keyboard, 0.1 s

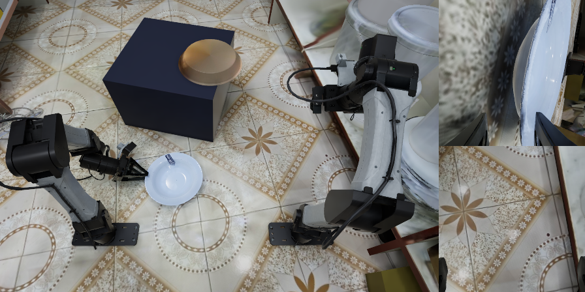R 313 519 457, -1 87 50, 100 0 1, 98. L -260 794 371, 87 50 -6, 49 -87 -4, 36. Camera 829, 1 85 53, 100 -1 0

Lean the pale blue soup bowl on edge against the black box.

L> d2 f1
